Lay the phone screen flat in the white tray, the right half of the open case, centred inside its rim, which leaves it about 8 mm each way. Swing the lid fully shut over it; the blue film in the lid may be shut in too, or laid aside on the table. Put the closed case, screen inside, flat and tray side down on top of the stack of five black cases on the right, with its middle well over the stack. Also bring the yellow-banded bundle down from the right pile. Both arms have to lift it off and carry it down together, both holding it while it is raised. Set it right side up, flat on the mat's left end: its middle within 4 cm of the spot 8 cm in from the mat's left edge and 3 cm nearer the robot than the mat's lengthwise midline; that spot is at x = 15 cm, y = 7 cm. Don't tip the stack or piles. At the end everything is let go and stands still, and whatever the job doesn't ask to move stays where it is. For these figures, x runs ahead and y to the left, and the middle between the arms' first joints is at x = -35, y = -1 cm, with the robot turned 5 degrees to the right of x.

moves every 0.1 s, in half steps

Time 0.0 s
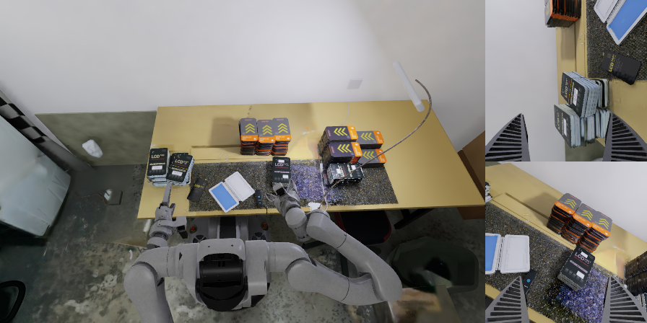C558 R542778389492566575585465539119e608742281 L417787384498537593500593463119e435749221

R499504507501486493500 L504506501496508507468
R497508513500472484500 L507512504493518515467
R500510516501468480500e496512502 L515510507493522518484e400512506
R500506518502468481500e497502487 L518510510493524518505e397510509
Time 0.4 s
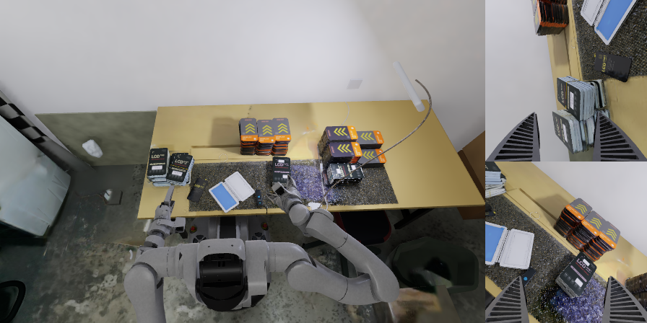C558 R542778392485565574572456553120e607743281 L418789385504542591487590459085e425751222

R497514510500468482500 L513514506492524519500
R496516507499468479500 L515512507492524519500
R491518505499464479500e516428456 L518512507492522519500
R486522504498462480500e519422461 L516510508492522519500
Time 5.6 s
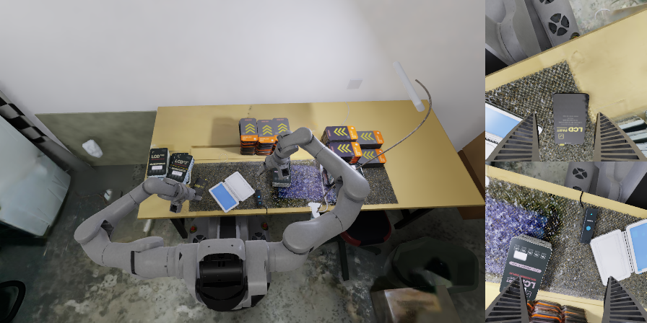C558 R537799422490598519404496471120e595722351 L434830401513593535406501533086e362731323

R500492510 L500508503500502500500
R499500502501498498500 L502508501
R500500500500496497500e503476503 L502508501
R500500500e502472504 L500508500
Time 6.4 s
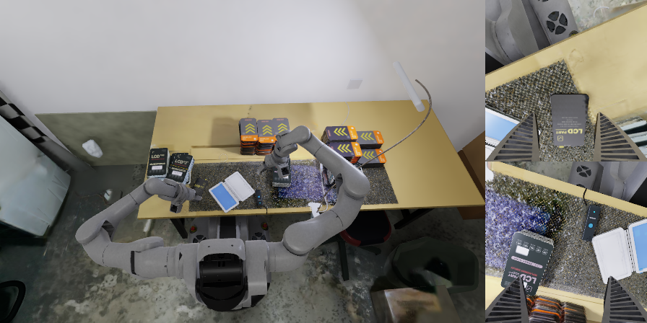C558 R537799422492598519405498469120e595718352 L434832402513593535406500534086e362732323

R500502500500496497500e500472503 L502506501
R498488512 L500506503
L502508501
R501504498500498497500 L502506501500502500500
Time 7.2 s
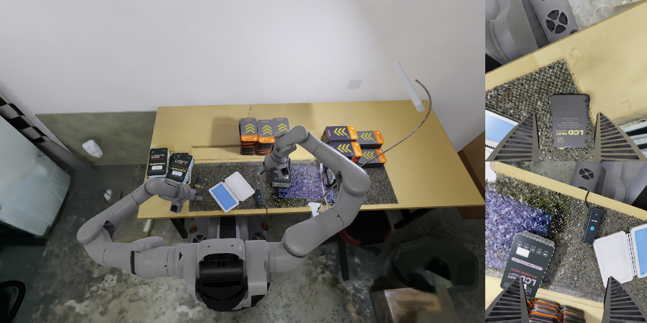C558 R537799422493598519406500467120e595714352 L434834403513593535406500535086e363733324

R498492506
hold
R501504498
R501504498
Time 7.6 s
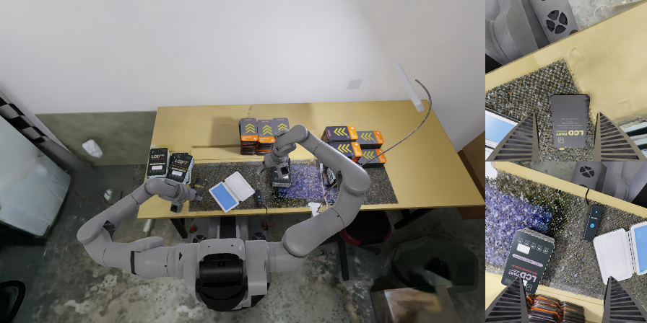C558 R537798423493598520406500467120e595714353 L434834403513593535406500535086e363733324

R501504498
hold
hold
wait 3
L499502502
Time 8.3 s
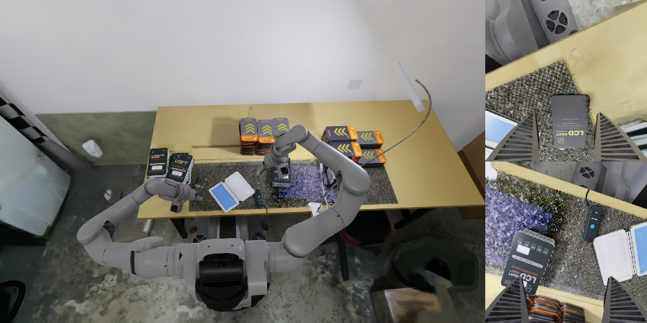C558 R537799423493598520406500467120e595713353 L434834403513593535406500535086e363734324

L497506503
L497508503
L497510503
L499506502
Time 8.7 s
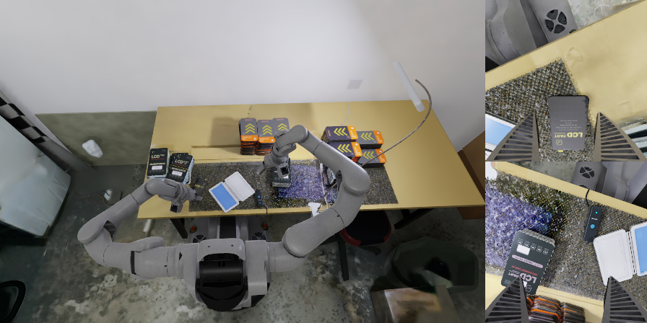C558 R537799423493598520406500467120e595713353 L434836403513593535406500535086e363734324

L500506503
L500508503
L499508504
L499508504
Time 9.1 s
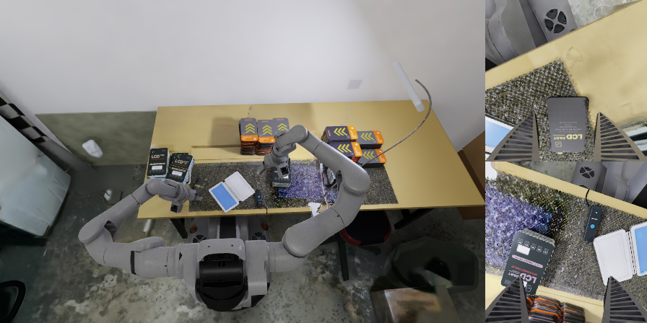C558 R537799423493598520406500467120e595713353 L433837404513593535406500535086e363735324

L499504502
L499506502
L499508504
L499508504
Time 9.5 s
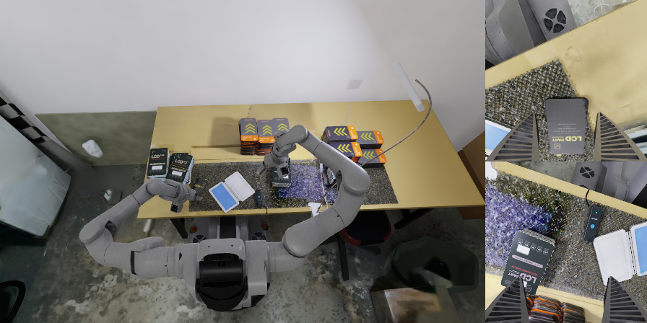C558 R537799423493598520406500467120e595713353 L433838404513593535406500535086e364736324

L500508503
L499506502
L502506501
L500506503
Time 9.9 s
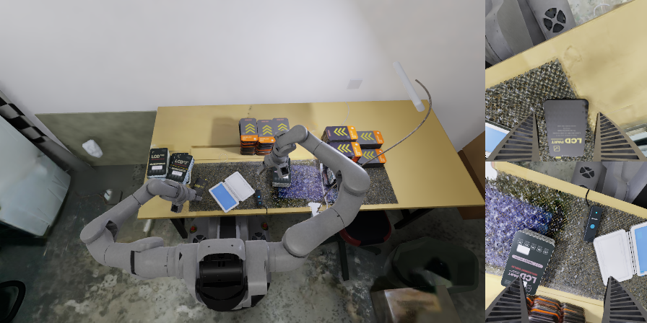C558 R537799423493598520406500467120e595713353 L433840405513593535406500535086e364736324

L500506503
L500504503
L502506501
L500506503
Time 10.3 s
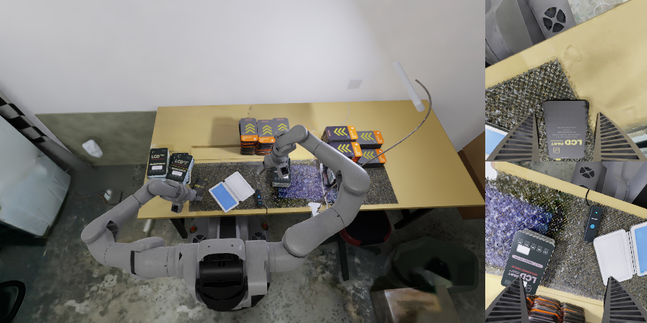C558 R537799423493598520406500467120e595713353 L433841405513593535406500535086e364737325

L500506503e501494506
L500506503e501494506
L497498510
L498500509
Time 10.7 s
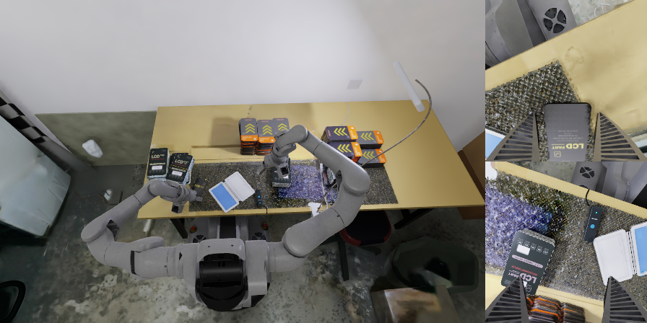C558 R537799423493598520406500467120e595713353 L433842405513593535406500535086e364736325

L499504507
L501504506
L500500500
hold
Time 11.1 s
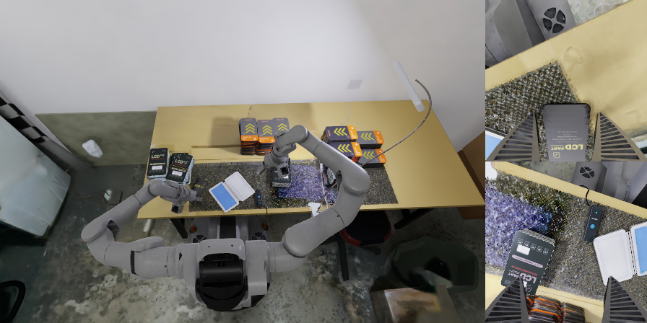C558 R537799423493598520406500467120e595713353 L433843405513593535406500535086e364737325

L500498500
L498496499
L498496499
L499496502
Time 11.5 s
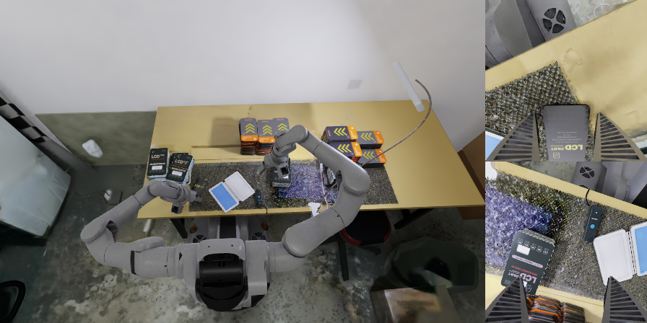C558 R537799423493598520406500467120e595713353 L433843405513593535406500535086e364736325

L500496503
L500496503
L500496503500500500473
L500496503500500500473
L497498503500500500487
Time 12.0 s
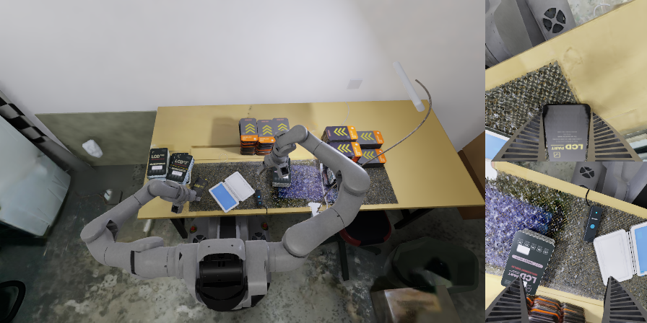C558 R537799423493598520406500467120e595713353 L433842405513593535406500535066e364736325

L500500500500500500494
L500498500500500500494
L500498500500500500494
L500500500500500500504
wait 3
L499486494
L497472487
L512460489
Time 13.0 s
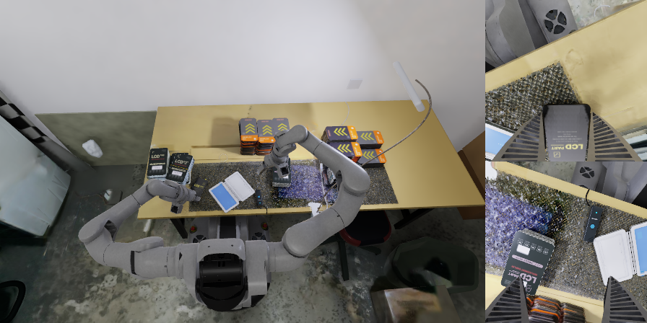C558 R537799423493598520406500467120e595713353 L433839403513593535406500535066e364735325

L529456490
L542454493
L546454494
L531472500
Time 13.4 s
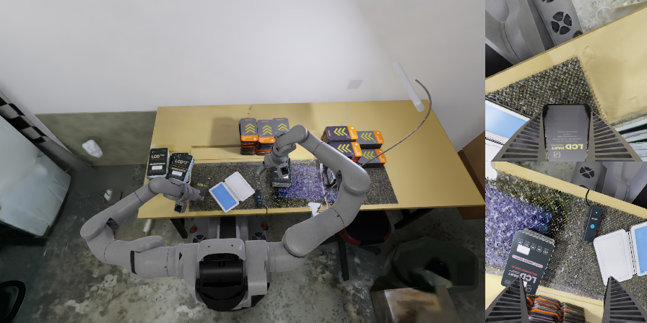C558 R537799423493598520406500467120e595713353 L440831401512593535406500535066e364734327

L515488504
L504498501
hold
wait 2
R503500500 L514500501500494500500
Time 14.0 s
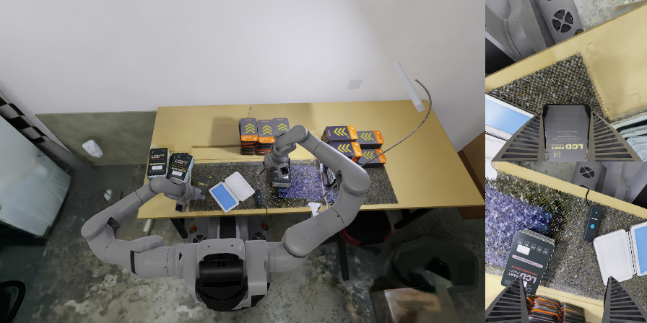C558 R537799423493598520406500467120e595713353 L441830401512593535406499534066e365735328

R504498501 L525500505500488500500
R506498502 L533498507500486497500
R506496502 L533496507500486497500e517502530
R507496501 L531498507500486500500e518496535
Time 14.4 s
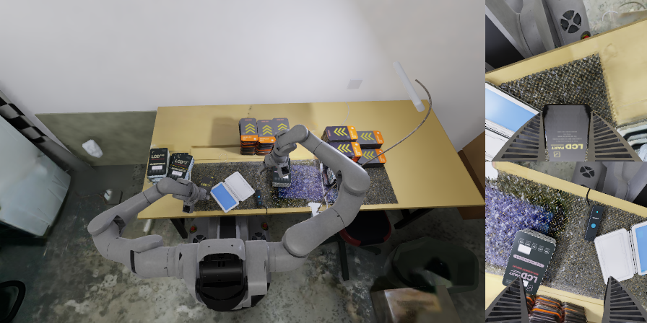C558 R538798424493598520406500467120e595713353 L447831401509593535403500525066e368737332

R506498499 L520488517503490500500
R506498499 L523490513503490500500
R504496501e501486498 L526496506500488500500
R506496502e500484500 L535496508501486498500e518460551
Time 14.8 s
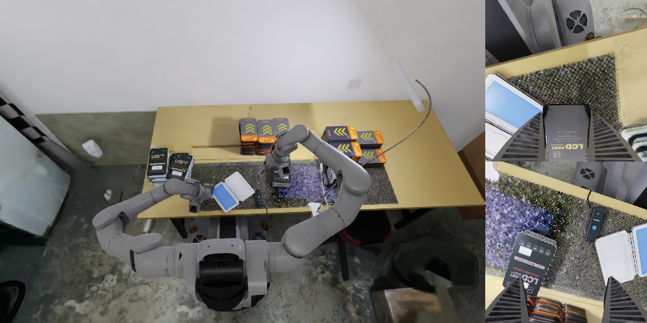C558 R539799423493598519406500467120e595712352 L452832401506594534402500518066e372736339

R506490508 L529484521504484498500
R505494507 L527476533506484499500
R504498501 L522484521503490500500e521458543
R504498498 L521478528506490499500
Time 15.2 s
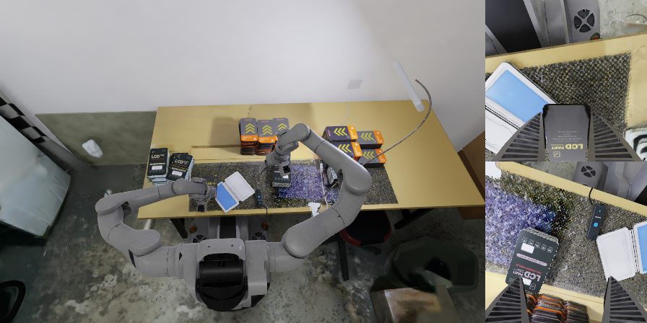C558 R539797425493598520405500467120e595711352 L456831403503593536400500509066e376728349

R506498499 L526486519504486498500
R506498499 L530488517503486500500
R507498501 L532486521503486500500e548448552
R507496501 L532484524506486499500
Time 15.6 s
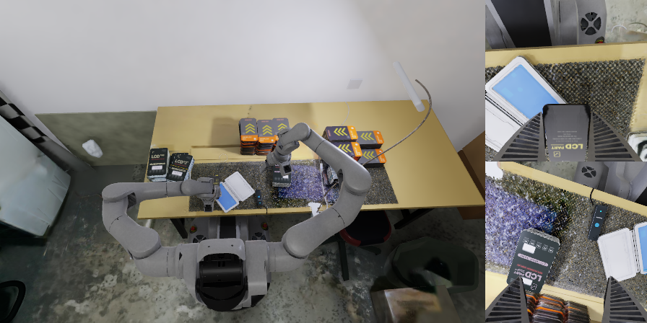C558 R540797425493598520406500467120e595711352 L461830403499593536400499499066e384721357

R504496501e501486498 L527482524506490499500
R504496501e501484498 L524492512503490500500e540470530
R502492507 L527494512501486498500e549466535
R503494505 L534488518503486500500
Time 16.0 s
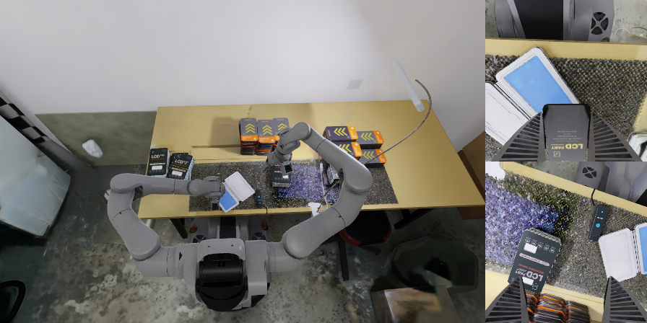C558 R541797425493598520406500467120e596709352 L466830405496593536401499490065e392715364

R506498502 L534490518503486500500
R506498502 L534496509501486498500
R506498499 L524498509501490498500
R506498499 L522498508502492501500e547474518
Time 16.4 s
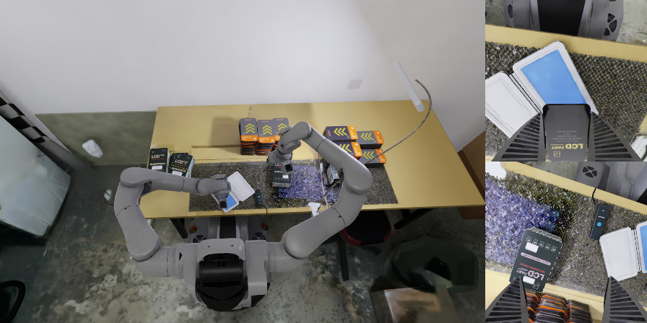C558 R541797426493598520406500467120e596709352 L471829406493593536402500481065e402713368

R506498499 L525502508502490501500e554474519
R504496501e500486500 L536492516503490500500
R504496501e500484500 L535498511501488498500
R504490508 L533502507501488498500
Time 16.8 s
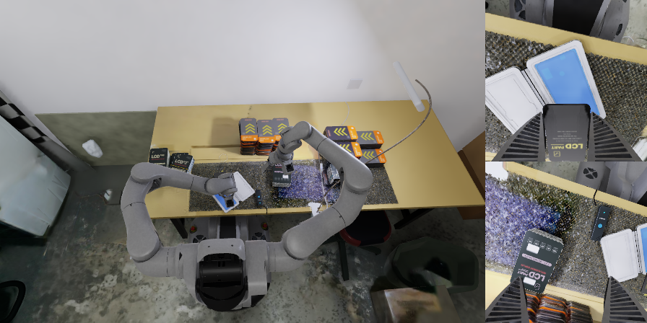C558 R542796426493598519406500467120e596707352 L477829408490593536404500474065e411710371

R503494505 L532504503500488500500e558480511
R504498501 L523502503500492500500e552472509
R504498501 L529492516503492500500
R506498499 L528498513503490500500
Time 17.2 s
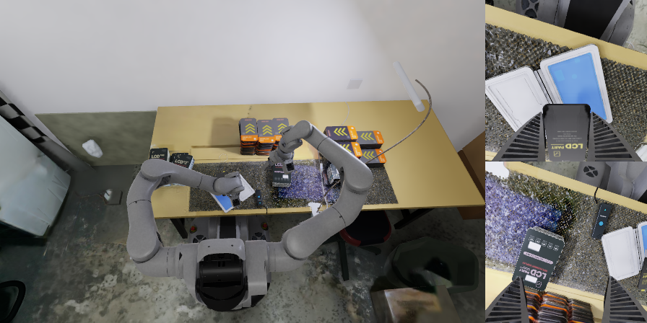C558 R543796426493598520405500467120e596707352 L482830409487593535406500467065e421707372

R506498499 L533502507501490498500
R506498499 L532506503500488500500e558484501
R506498499e500484500 L530506504500488500500e565476499
R504496501e500482500 L537494515503490500500
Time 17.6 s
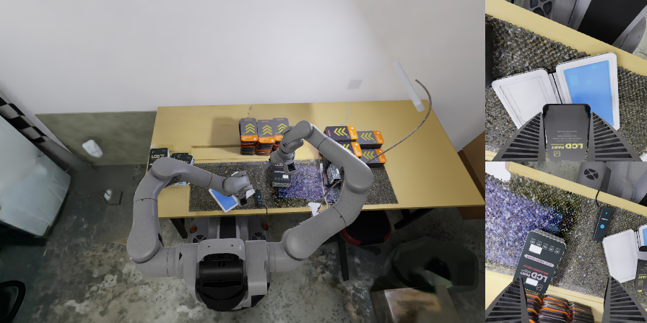C558 R544796426493598519406500467120e596706352 L487831409484593533409499459065e431706373

R501490508 L530496511501492498500
R501494506 L526502506500490500500
R504498501 L526506503500488500500e553486492
R504498501 L532504503500490500500e560480490
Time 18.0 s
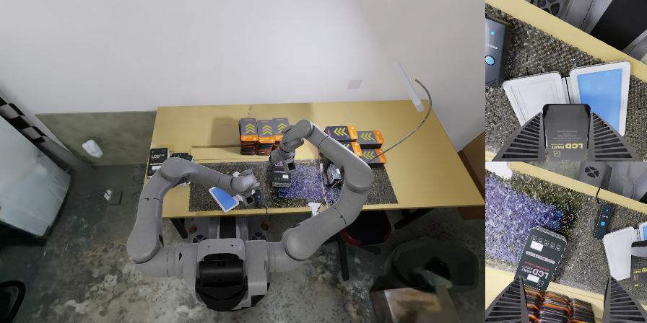C558 R544795427493598520406500467120e596705352 L492832410482593531412499452065e439706372

R504498501 L533494514503492500500
R506500499 L528498510503492500500
R504500498e500484500 L523502503501492498500
R504498498e498482499 L520504501500492500500e543484486
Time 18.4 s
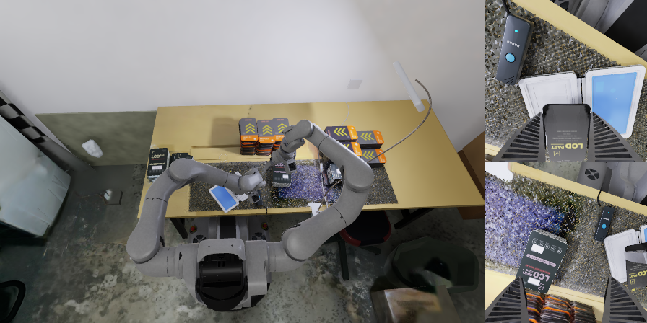C558 R545796426493598519406500467120e596704352 L497832411480593531415499447065e446705370

R501488508 L519504502500492500500e547478484
R501494506 L523492513
L516500508501498498500
R503500500 L510508503500496500500
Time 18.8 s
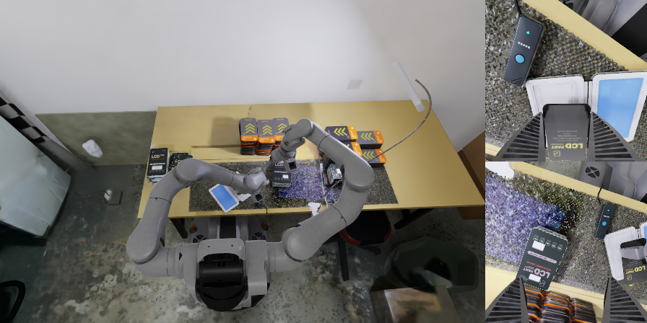C558 R545795427493598520406500467120e596702352 L499832412479593531417500444065e453703368

L508510499e525494489
R504500501 L507510498e525490489
Re498484499 L512502507501500498500
Re498482499 L509504505
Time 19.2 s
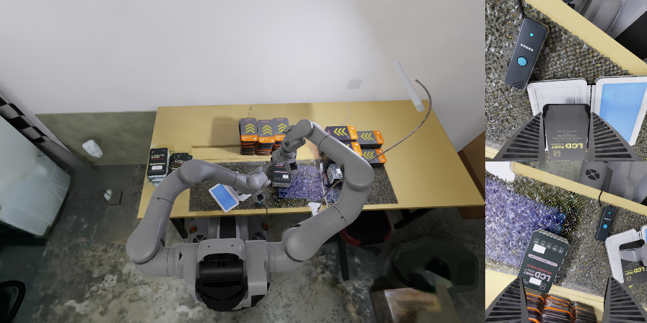C558 R546795427493598519406500467120e596701351 L501834412478593530418500443065e456703366

R498488509 L507506501500498500500
R498492506 L508508499
L506508499
R503502497 L504506498500498500500
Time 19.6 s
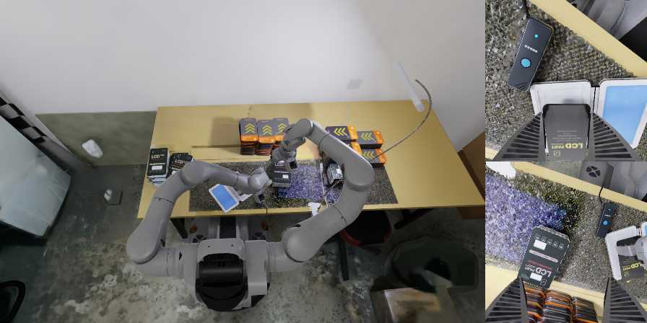C558 R546794428493598520406500467120e596700351 L502835412478593530418500442065e458704366

L504506498e514496493
L503506500e514496493
R503498503e497484500 L508500506
Re497482500 L506502502
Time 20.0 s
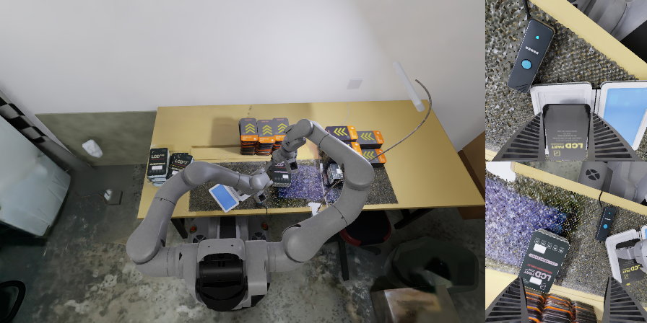C558 R546795427493598519406500467120e596699351 L502835412478593530419500441065e460704365

R500490510 L504506501500498500500
L504508501
L504506498
L504506498
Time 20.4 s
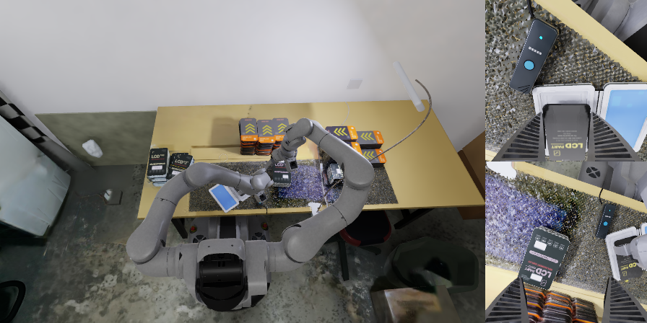C558 R546794428493598520406500467120e596698351 L503836413477593530420500441065e461705364

L504506498
L501504498
Re497488500
Re497488500
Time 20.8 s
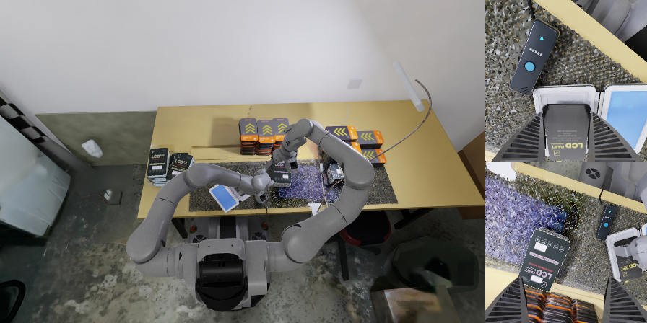C558 R547794427493598519406500467120e596697351 L503836413477593530420500441065e461705364

R499496504
hold
hold
hold
hold
